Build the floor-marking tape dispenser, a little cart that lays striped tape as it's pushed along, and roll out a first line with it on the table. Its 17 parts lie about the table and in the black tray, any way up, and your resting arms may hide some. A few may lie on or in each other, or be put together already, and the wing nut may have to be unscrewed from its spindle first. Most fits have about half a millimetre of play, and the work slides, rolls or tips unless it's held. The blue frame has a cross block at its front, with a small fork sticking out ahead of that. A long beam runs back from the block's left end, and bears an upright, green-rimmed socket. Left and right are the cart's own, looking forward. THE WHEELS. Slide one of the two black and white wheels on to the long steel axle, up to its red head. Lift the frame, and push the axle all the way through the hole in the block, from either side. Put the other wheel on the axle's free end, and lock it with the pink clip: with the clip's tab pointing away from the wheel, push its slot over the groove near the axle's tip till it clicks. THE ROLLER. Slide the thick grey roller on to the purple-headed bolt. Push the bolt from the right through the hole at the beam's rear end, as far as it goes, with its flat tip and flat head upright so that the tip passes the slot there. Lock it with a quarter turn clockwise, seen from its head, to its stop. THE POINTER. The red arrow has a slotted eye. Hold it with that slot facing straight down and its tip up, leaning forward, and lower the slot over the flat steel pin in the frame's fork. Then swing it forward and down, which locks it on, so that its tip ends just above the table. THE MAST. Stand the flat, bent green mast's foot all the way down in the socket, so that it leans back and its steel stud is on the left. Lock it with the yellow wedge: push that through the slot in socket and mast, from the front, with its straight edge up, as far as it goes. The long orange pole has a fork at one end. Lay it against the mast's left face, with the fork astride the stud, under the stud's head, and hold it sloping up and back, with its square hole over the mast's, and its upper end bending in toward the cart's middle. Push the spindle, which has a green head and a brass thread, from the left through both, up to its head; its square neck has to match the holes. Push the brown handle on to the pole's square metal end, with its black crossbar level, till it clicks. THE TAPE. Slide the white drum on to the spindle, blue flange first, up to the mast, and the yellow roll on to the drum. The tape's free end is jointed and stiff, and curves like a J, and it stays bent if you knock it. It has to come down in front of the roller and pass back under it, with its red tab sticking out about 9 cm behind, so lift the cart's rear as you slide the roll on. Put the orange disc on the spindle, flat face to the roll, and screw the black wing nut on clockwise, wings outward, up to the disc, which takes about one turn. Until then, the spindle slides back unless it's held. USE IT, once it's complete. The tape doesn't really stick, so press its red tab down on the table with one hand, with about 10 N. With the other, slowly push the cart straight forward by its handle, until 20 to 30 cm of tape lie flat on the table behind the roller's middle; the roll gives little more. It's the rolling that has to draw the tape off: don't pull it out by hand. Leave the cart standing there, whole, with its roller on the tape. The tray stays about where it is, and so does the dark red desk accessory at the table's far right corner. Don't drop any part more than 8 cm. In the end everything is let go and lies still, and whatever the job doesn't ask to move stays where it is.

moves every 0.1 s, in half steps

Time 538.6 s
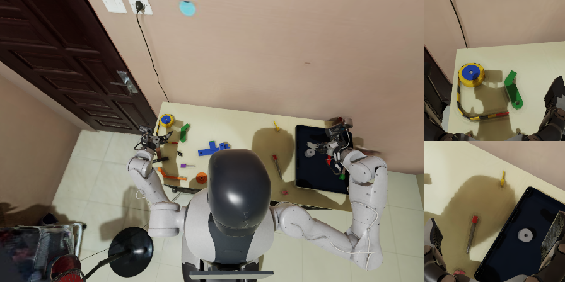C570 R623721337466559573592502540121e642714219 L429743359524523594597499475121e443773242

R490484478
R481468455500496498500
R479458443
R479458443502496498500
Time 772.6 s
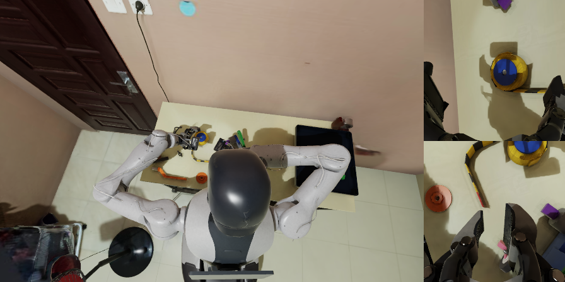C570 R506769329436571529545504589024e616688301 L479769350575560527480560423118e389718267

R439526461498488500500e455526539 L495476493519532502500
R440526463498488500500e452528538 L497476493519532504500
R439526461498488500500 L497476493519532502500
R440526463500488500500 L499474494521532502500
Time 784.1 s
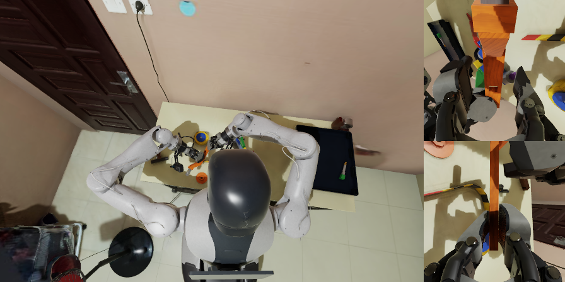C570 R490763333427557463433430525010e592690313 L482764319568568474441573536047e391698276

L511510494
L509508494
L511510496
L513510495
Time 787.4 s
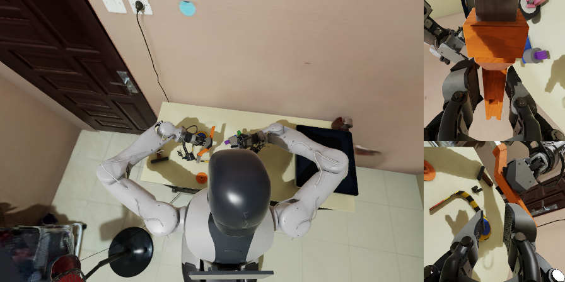C570 R522750335403510478479421558023e625701297 L497754337589543486459590514027e396703285

R564500496476522525500 L532466559492480477490
R565500500478524525500 L534466559489480476490
R565502502476526523500 L533470555485478476490
R564504504474526521500 L533470553481478475490e515534513
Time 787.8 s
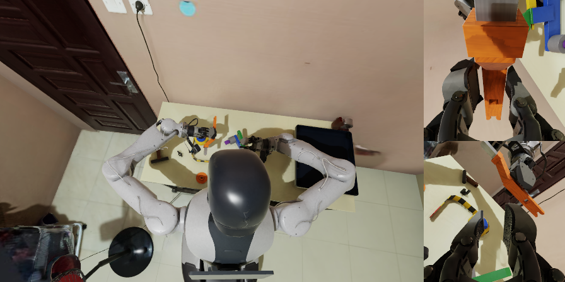C570 R535749336401491495503430571023e634706287 L504747349596526497474596500027e399706288

R565504508476526521500 L529474547479478476490e512536510
R565506510475526519500 L529476545479476476490
R567506510473526517500 L528480541479478477490
R567506510472526515500 L528480539477478478490
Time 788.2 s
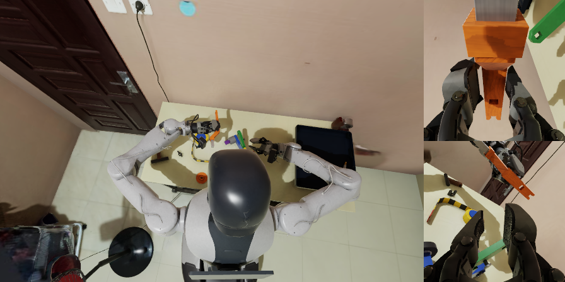C570 R548749338404478516525445580023e639710278 L509742358599510511492598482027e401712290

R567508511472528515500 L526482538475478476490
R569510511472528515500 L525482536475480476490
R571516509472528514500 L525486534473482479490
R573516508474528513500 L523486534474482481490
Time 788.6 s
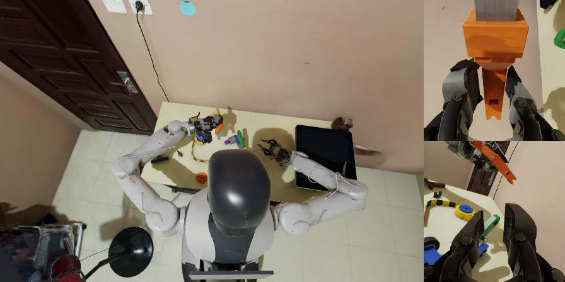C570 R562750341412473539546465581023e644711267 L514739366597498525511593464027e404716291

R574518506474526511500 L521490535472482481490
R574520504473526509500 L523490532470484479490
R574522504475526509500 L522490528470486479490
R572522502477524508500 L520492529470486481490
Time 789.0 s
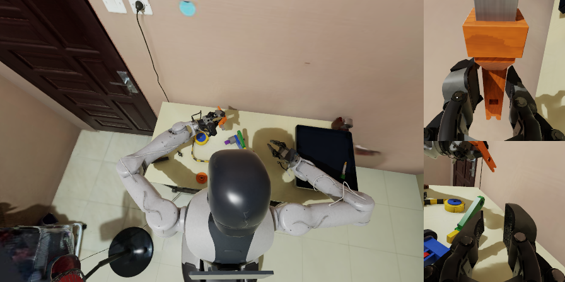C570 R576754343422476558562483576023e646712255 L517737374592492538529580448027e407720293

R571524501477522506500 L520494529468488482490
R571524501477522506500 L522494528468488482490e519530504
R573524500479522506500 L518494529468488482490e519530504
R573524500478522504500 L516494530466490482490
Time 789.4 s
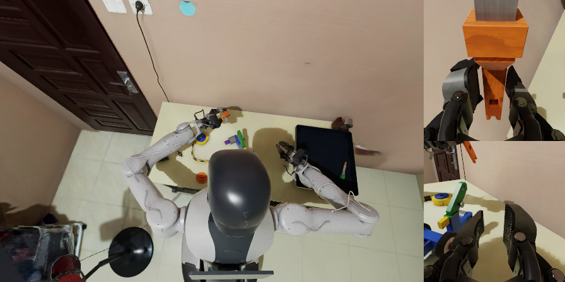C570 R590759343433484572574498568023e647712244 L520737380587491549543561434027e410725294

R573524500478522504500 L517496527466492482490
R573522498478522504500 L517498527468492482490
R571522497478522504500 L517502525466494484490
R572524494478522504500 L517502525464496484490
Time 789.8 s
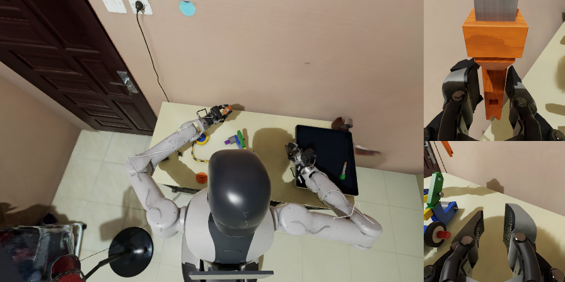C570 R605764343445495584583510555023e646712234 L523737385583494555553537424027e414727296

R571524490478520504500 L517500525466496482490
R571524486478520502500 L517502523466496482490e523522506
R572524484480520502500 L518504519464498482490
R572522482480520502500 L516504517466498482490
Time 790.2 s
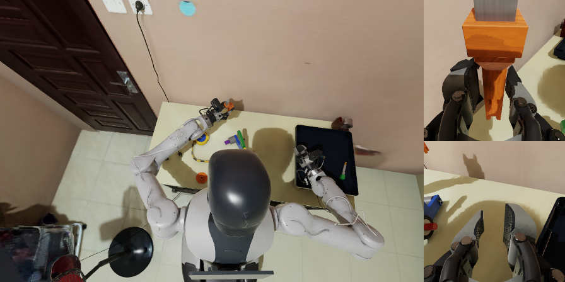C570 R619768341458507590589519541023e644711225 L526738390582499558558509419027e418730297

R572524480480520500500 L517506513466500482490
R571522476482518499500 L518508509466502482490
R568522475482516499500 L517510505466502480490
R570524474482518499500 L518512501466504480490
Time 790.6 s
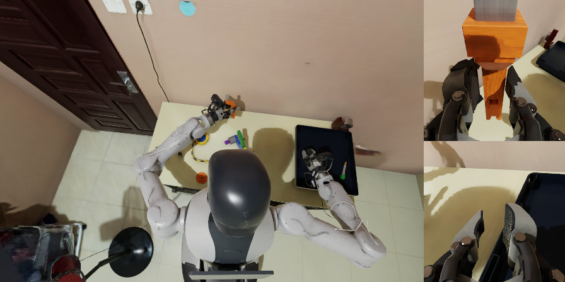C570 R633773337469519593594523526023e642710219 L529741391583502556556481419027e422733298

R568522473482518499500 L519516494468506480490
R570524472481518498500 L519514492468504480490e521528494
R570522472481518498500 L518518488468506480490e521532492
R570522472481516498500e490498478 L519518484467508478490
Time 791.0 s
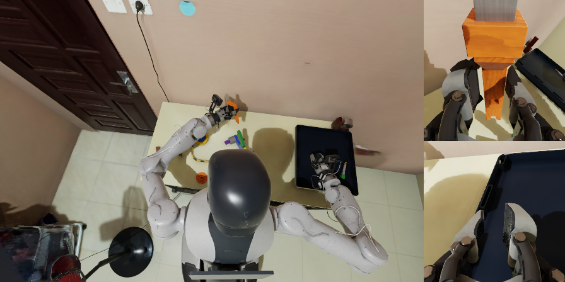C570 R646778332481532593596525511023e640707215 L533744389585503552547455425027e425738297

R570522470481516498500e490498480 L517522484467506478490
R570516472481518498500 L519520484467506478490
R567514469481520498500 L519520482467508478490
R564514463481518496500 L519520484469508477490
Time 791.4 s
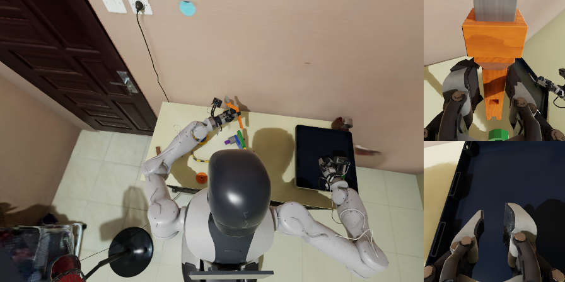C570 R660781327493544589597524496023e639706211 L536748385588501547535431436027e428742296

R563512457478518494505 L511512492481504487490
R565510455478520494505 L504504497495500497490
R560506454478520494507 L500496502
R556504451476518492500
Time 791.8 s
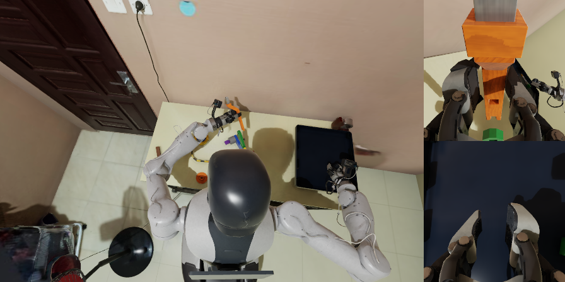C570 R672783318508558581596518478030e637703208 L537750385589501546532427439027e429743295

R553500449478518492507
R553500447478518492505e486488480
R530500466487510494500e491496485
R525496473489508494505
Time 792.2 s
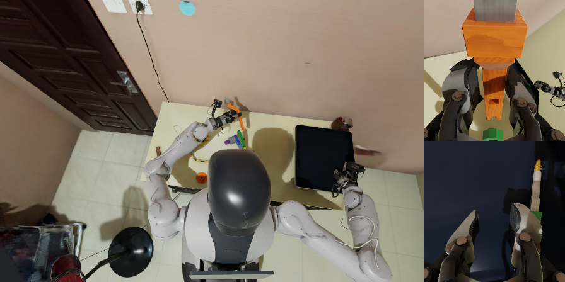C570 R681783309519567572594510467036e635700205 L537750385589501546532427439027e429743295

R529498470487510494505
R532498465487512494500
R516500479491506498500
R511500484493504497505
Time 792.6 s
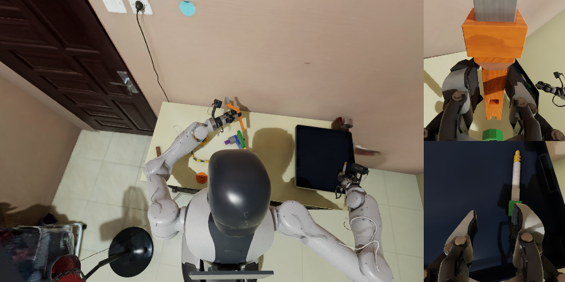C570 R686783304525571566592504461040e634699204 L537749385589500546532427439027e429743295

R515500483491506498505
R515500481491506498500
R511500486493504497500
R510502486496504499500
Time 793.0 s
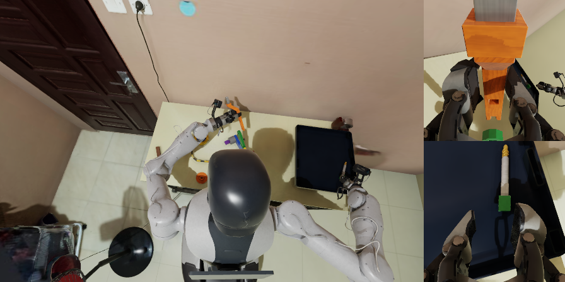C570 R689783302529573562590501457044e634698204 L537749385589500546532427439027e429743295

R508500488496502499500
R508500488496502499500
R510500490495502497500
R510502488496504499500
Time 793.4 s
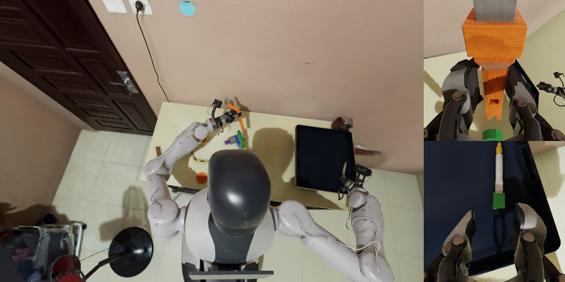C570 R690782300530574559590499456044e634697204 L537749385589500546532427439027e429743295

R506502491
R503502493
R501502496
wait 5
R505524507498500498500
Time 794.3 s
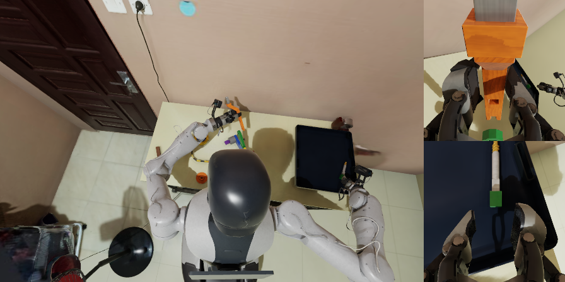C570 R691783299531575558589498455044e634697205 L537749385589500546532427439027e429743295

R509542513
R503540516
R503530516
R505526513
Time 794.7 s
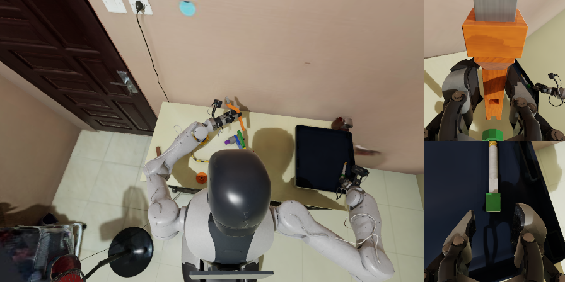C570 R693791301532576557589497455044e637699209 L537749385589500546532427439027e429743295

R503524514
R502518510
R500514510
R502512510
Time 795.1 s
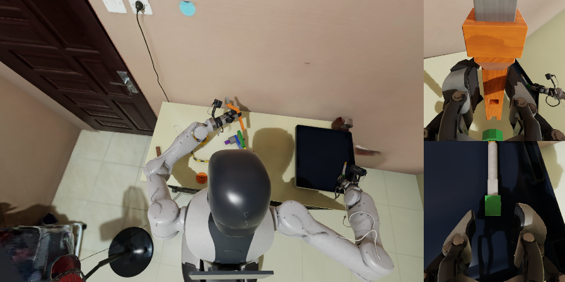C570 R693794302532576557589497455044e638701211 L537749385589500546532427439027e429743295

R500510510
R502508510
R502508508
R500510508
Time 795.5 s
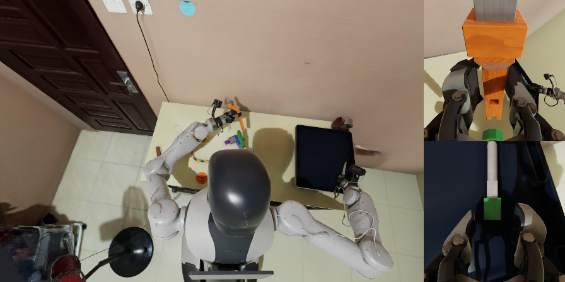C570 R694797302532576557589497455044e639702212 L537749385589500546532427439027e429743295

R500508508
R500504508500498500460
R499500506500498500460
R499500506500498500469
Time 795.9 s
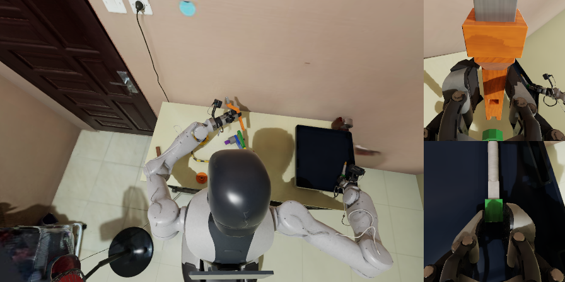C570 R694797303531576557589497455020e640702213 L537749385589500546532427439027e429743295

R499498504500500500481
R499498504500500500481
R499498504502500500481
hold
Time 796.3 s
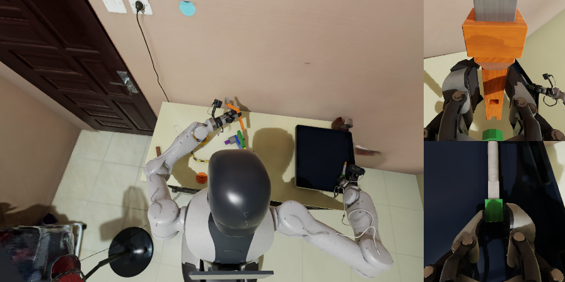C570 R694797303531576557589497455020e640702213 L537749385589500546532427439027e429743295

hold
R499498504
R499498504
hold
hold
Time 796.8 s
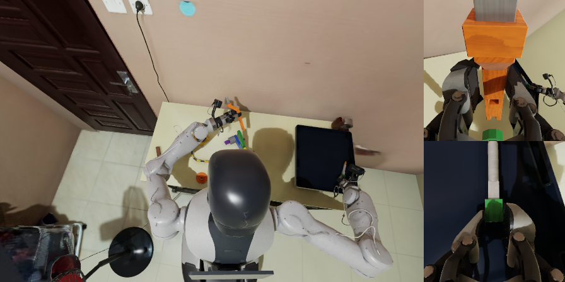C570 R694797303531576557589497455020e639702213 L537749385589500546532427439027e429743295

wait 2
R500470500 L504510487498502500490
R500440500 L505520473
R502446500 L503520475498502500490
R498446502500496500490 L501524475
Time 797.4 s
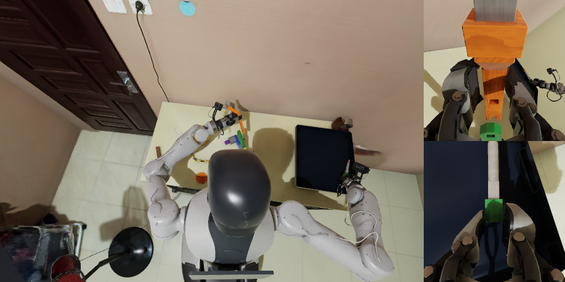C570 R693788304531575558590498456020e637700210 L538752381589501545531427440027e428745294

R491438506500494500490 L501526471
R497448505 L501524475
R475474517505484495490 L498512488
R451486530509472492490
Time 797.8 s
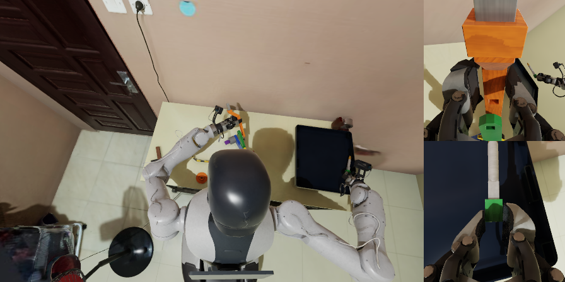C570 R689780307527573563593496464020e636698207 L539755377589501545531427440027e427746292

R438492538509466492490
R438496536509466492490
R438498538511466492490e500514498
R434500539511464492490e502518502
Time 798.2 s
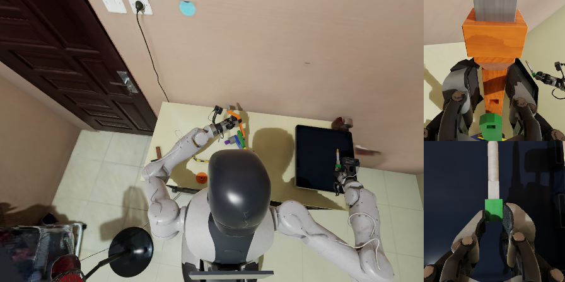C570 R677778315515566573599492488020e636699207 L538755377589501545531427440027e427746292

R435496543511466492490
R435494543511466492490
R435496543511464492490
R437496543511464492490
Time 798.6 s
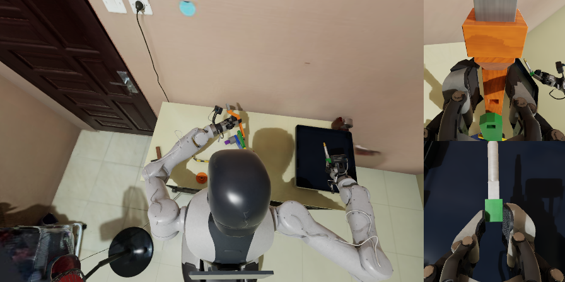C570 R664777324499560580598485512020e637701209 L538755377589501545531427440027e427746292

R437496543511466492490
R437496543511466492490
R437498543511464492490
R437498543511464492490
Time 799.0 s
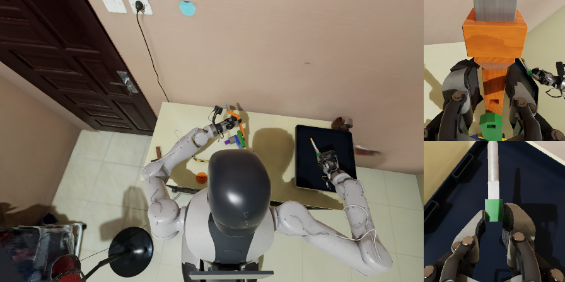C570 R653776331484554583592478532020e640703214 L538755377589501545531427440027e427746292

R437496543511466492490
R437496543511466492490
R437496543511464492490
R437496543511464492490
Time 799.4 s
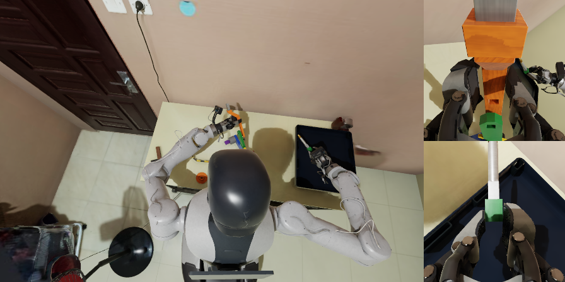C570 R640775339467549581580469551020e643705221 L538755377589501545531427440027e427746292

R437496545511466492490e515520548
R437496545511466492490
R435494545511464492490
R435494545511464492490
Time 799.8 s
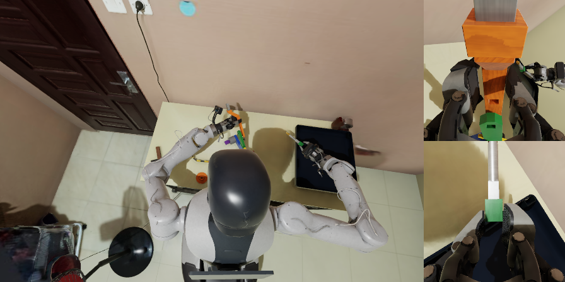C570 R626774348448545573560459568020e646708233 L538755377589501545531427440027e427746292

R435496545511464492490
R435496543512464490490
R435494543512464490490
R437494545511466492490
